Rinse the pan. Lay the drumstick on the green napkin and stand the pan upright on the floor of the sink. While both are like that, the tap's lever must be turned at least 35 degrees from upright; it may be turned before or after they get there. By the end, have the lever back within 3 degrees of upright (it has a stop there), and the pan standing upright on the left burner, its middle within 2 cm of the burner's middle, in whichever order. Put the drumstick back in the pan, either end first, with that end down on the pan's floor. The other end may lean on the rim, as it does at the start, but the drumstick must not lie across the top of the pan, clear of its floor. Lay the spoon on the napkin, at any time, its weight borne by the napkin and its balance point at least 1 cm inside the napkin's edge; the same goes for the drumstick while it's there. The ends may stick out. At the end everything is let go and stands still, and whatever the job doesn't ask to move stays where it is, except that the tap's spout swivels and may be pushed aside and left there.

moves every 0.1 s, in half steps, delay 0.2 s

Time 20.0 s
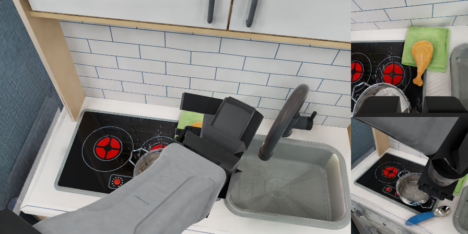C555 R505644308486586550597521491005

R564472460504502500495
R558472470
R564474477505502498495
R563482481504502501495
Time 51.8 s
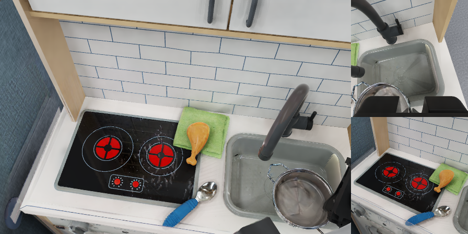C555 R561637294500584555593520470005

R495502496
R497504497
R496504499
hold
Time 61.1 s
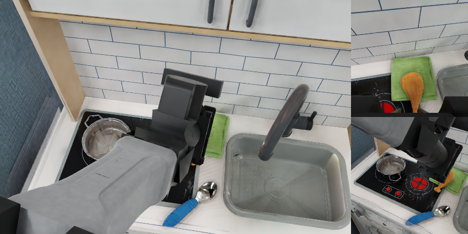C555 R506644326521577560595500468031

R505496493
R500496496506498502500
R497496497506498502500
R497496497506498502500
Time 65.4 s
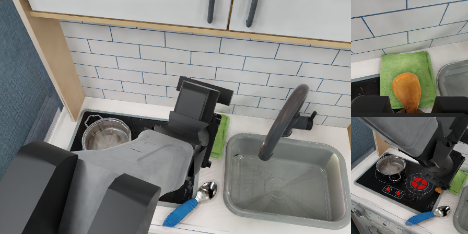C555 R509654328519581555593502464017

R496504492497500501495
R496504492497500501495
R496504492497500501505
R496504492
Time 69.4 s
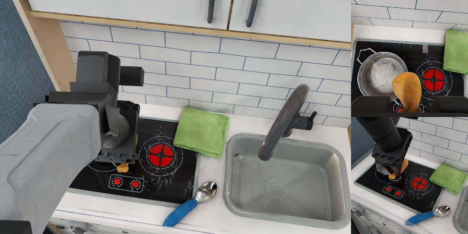C555 R475641317507593536599497490016

R471492560511492500500
R470488564513492500500
R474484565515494501500
R478482564517496500500
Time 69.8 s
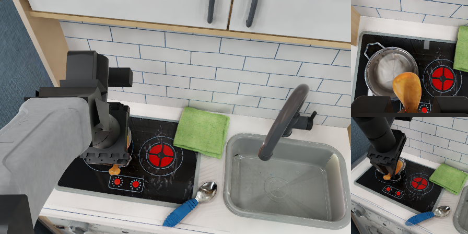C555 R471643316506595531600496494016

R479484563517496500500
R479484563515494501500
R478484564516494502500
R483480564516496502500
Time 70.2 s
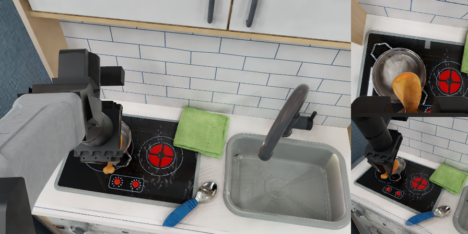C555 R469644317505595530600496497016

R487480559518496502500
R489478560519498501500
R489478558519498501500
R489478558519498501500
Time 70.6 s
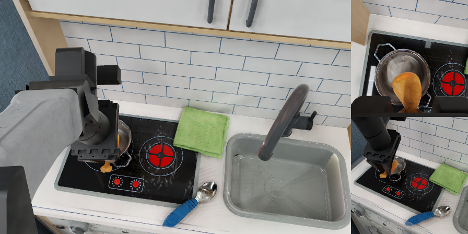C555 R468645318505596529600496498016

R491480559518498502500
R493480553518498502500
R495486543515500501500
R495490530513500500500
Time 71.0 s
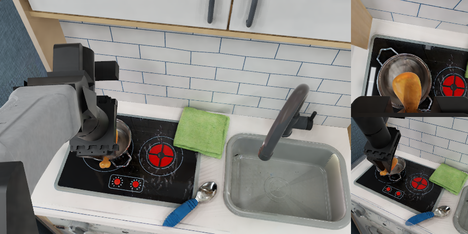C555 R467644320504595531600496498016

R497496520508500501500
R498498510
R500500504
hold
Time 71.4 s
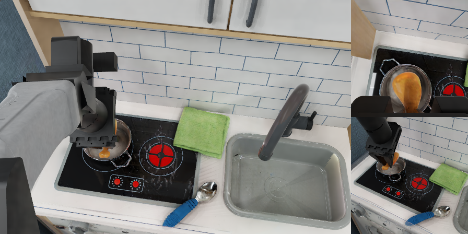C555 R466642325504593536600496498016

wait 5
R501510496496500500500
R501518496494500500500
R502530494490500498500
R502532494487500500500
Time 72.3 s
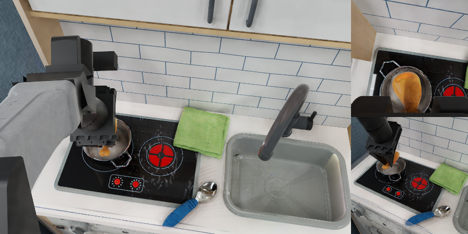C555 R466643325504593536600496498016

R503526499492500499500
R501516503
R502506501
R502504501498500499500
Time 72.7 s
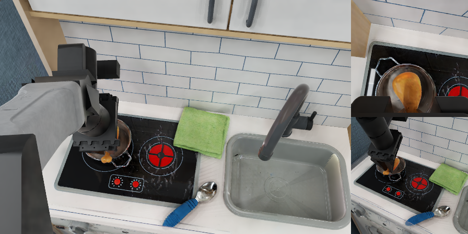C555 R466648324504595531600496498016

R502504501498500499514
R503504499498500499511
R503502497498500499507
hold
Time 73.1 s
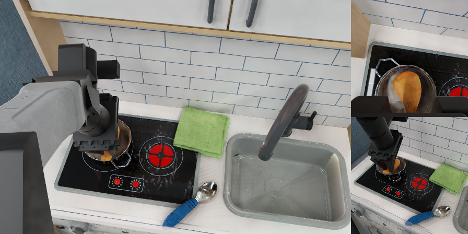C555 R466649324504595531600496498025

hold
hold
hold
hold
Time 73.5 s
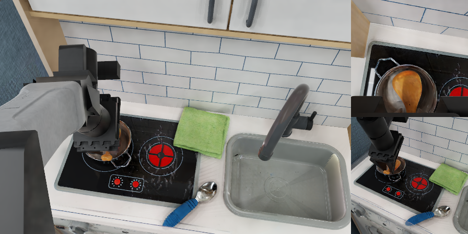C555 R466649324504595530600496498026

R501482498504500501500
R503464499508502501500
R511444493516508502500
R519424488523514502500
R539418474525526501500
R558428464525536501500
R575456453522542499500
R580474446521546501500
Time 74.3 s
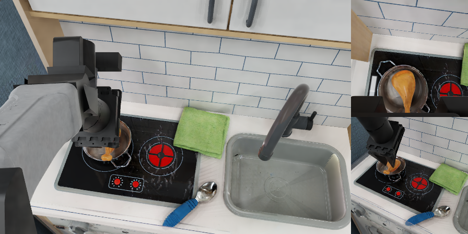C555 R468640324506592539600497492026

R580486444521546501500
R578488446521548501500
R553486466519534501500
R552488468520534499500
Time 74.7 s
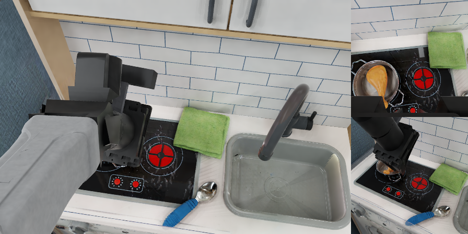C555 R480637315515589543595498470026

R557492461522534499500
R547494464517530500500
R557498461520534499500
R553500471522534499500
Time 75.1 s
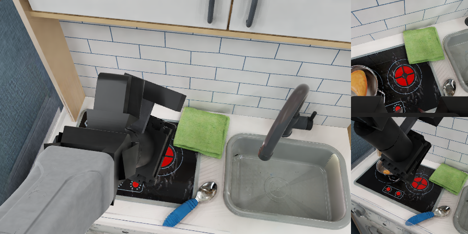C555 R488638310523586545589501454026

R543502471520528499500
R538508472515526499509
R527510478515522499509
R525514479513520499505
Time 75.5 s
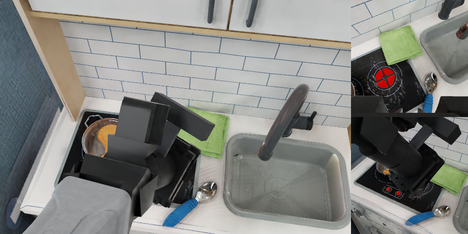C555 R495639305530584546580504440028

R523514479511518500500
R519508484511516498500
R518504487511514498500
R514504486511512498500
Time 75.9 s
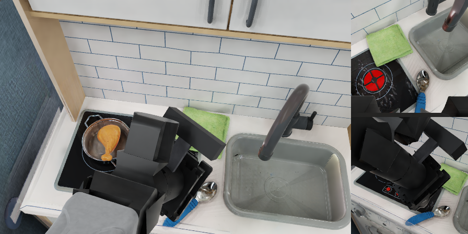C555 R498643302534583545575505434035

R514504484509512499500
R514504484509512499500
R512504485509510499500
R509502488507508498500
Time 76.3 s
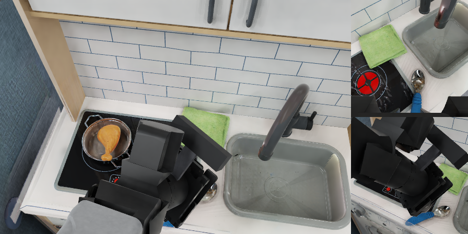C555 R500645301536582544571507430035

R504500489507506498500
R503496492507504498500
R503496492507504498500
R503496491505504498500
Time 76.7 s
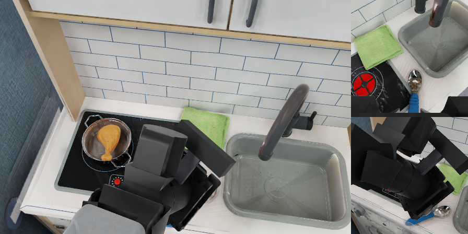C555 R501646300537582544570507429035

R503496491505504498500
R503496492
R501498496
hold
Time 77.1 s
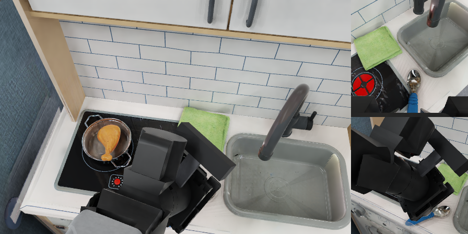C555 R501645300538581545569508428035

hold
hold
hold
R506516502492504504500
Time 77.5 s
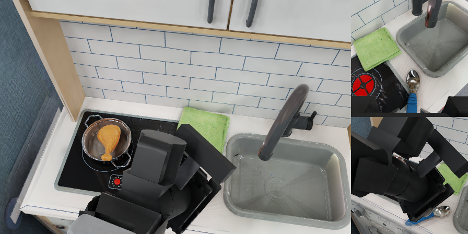C555 R501645299539580546568508427035

R509530505487508506500
R511534506486508508500
R510532512487506506500
R513520518490504505500
R511514521492502504500
R511514521492502504500
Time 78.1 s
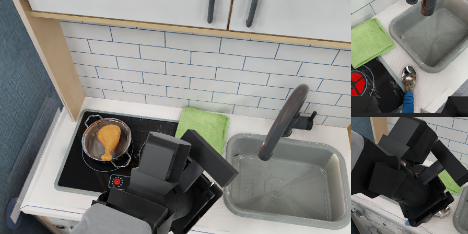C555 R501651298538584539565506425035

R509516516492502504500
R509518516492502504500
R509518516490500503500
R509512516493500502500
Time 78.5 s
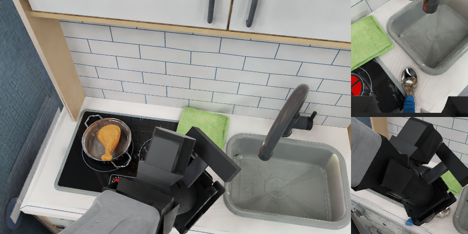C555 R502653299537586536564504424035

R507506515
R506502513
R507502511
R507502511
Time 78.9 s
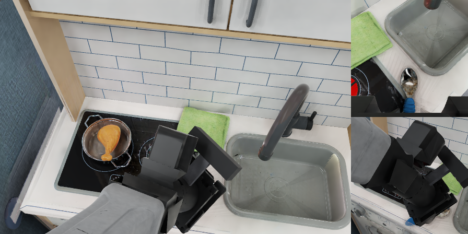C555 R503655300536587533564503423035

R507502511
R503502510
R500502504
hold
R498502495
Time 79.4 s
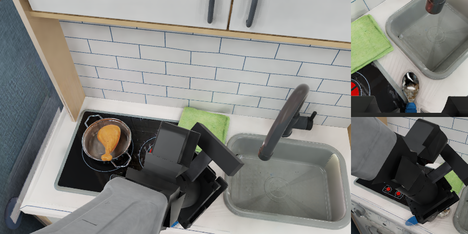C555 R504654302536587534564503423035

R498502495
R498502495
R498502495
R498502495
R497502497
R497502497
hold
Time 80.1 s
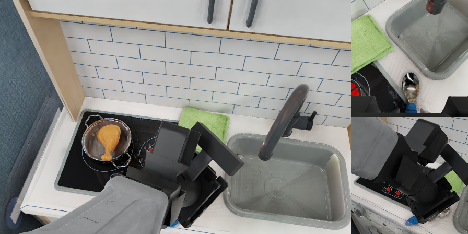C555 R504655302536587533564503423035

R498500499500500500466
R500500500500500500466
R500500500500500500479
R500500500500500500484
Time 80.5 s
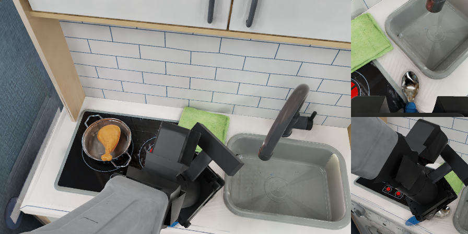C555 R503655301536587532564502423020

R500500500500500500484
R500500500500500500484
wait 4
R500484504505500498490
R500470506510500497490
R504454523517496494490
R508436537523492489490
R512436564525486486490
R519440588523480485490
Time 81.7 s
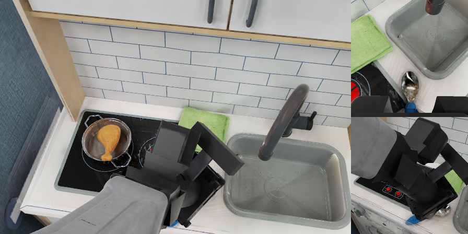C555 R504653302537587534564503423018

R514452582520482486490
R513470590518478487490
R511486591512476490490
R509490584510478491490
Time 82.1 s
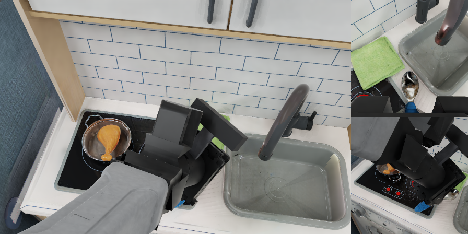C555 R507647311540582542568504427018

R510484595514476490490
R509478602516476491490
R508480593515480493490
R506486588515484495490
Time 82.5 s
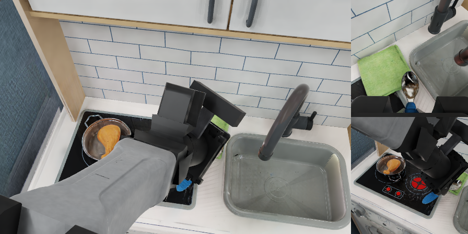C555 R509647320539581544574501433018

R504490576512486496490
R503494572512488496490
R501494560511490498490
R498496551511490498490
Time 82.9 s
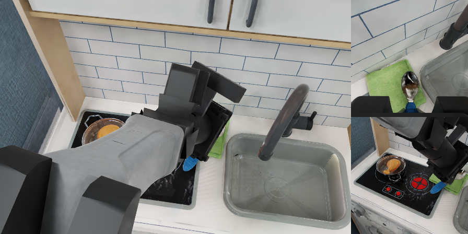C555 R512647330538579548577501437018

R498500546509492499490
R497502544509492499490
R496500539509492499490
R495502530509494499490
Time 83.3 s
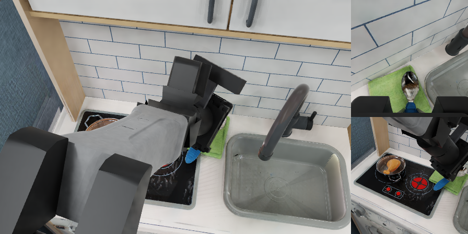C555 R513649335538579548578500438018

R496502528508494501490
R497506526506494500490
R494506528506494500490
R495502526508494501490
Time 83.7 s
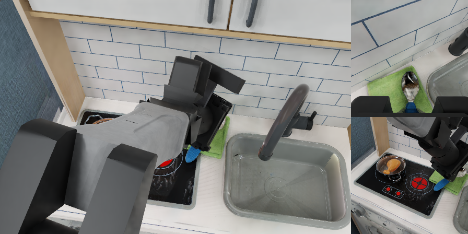C555 R513651336537580547579500438018

R495498524509494499490
R495494524509494499490
R495492524511494500490
R495492524511494500490
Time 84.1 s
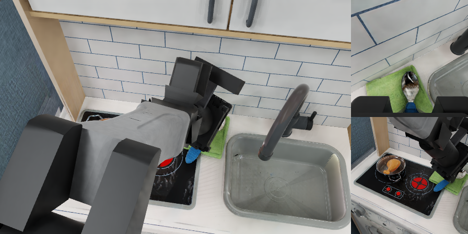C555 R513652336537580547579500438018

R493494525511494500490
R496494522509494499490
R496496516506496500490
R497498508
hold
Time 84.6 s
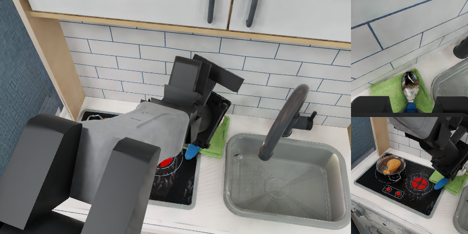C555 R513652338536579550580501440018

hold
hold
hold
hold
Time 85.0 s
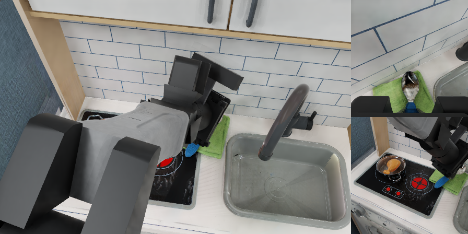C555 R512651340536578552580503440018

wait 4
R501502498498500499528
R499502497498500499528
R499502497498500499526
R499502497498500499505
hold
hold
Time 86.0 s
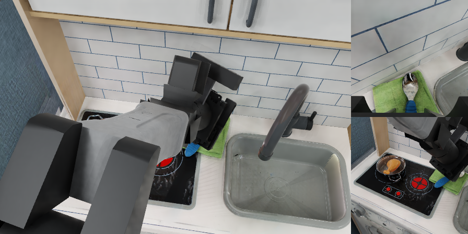C555 R512651340536578552580503440046

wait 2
R500484489503500499500
R497464480504500500500
R488442453505500498507
R480418428507502498507
R470394403507502498514
R464386391507502498508
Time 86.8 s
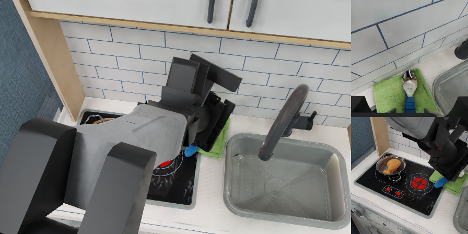C555 R511649337536578552581502441049

R468418407503502499506
R476456427499502502500
R486496452493502502500
R490520458490502505500
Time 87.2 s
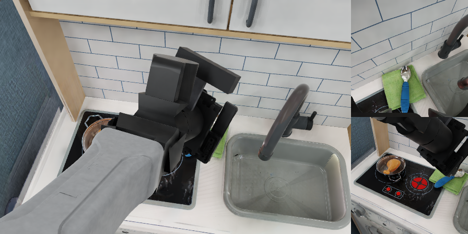C555 R508631326538572559581505441061

R492518465490502503500
R493508472493502502500
R495504475
R495504475
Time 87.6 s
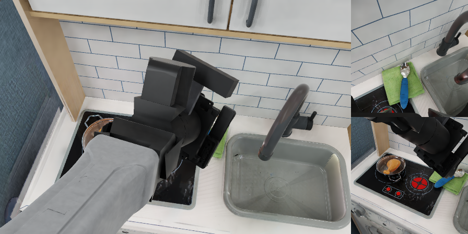C555 R507631324537573557581505441061

R496502477
R499496485
R500494494
hold
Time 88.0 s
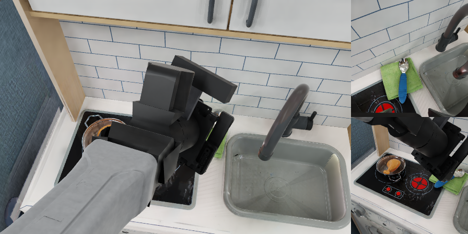C555 R506632321537575555581504441061

hold
hold
hold
hold
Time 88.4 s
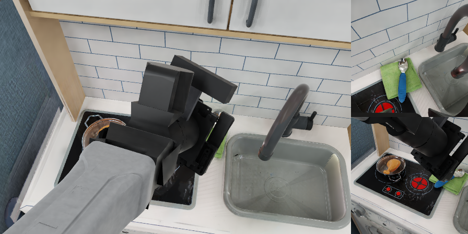C555 R506631320537574555581504441061

hold
hold
hold
hold
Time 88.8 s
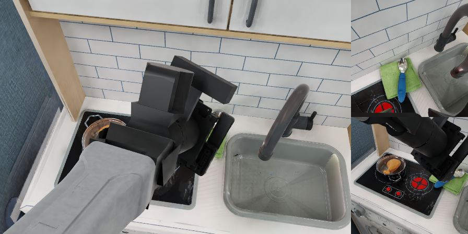C555 R506631320538574555580503441061

hold
hold
hold
hold
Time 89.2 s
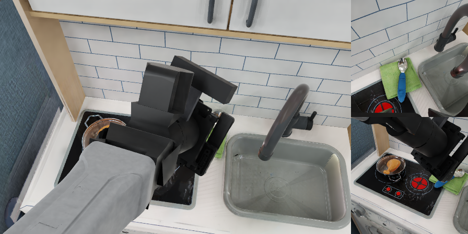C555 R506631320538574555580503441061

hold
hold
hold
hold
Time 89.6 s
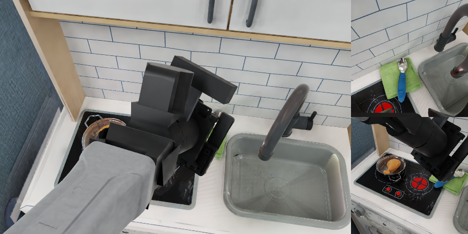C555 R506631320538574555580503441061

done
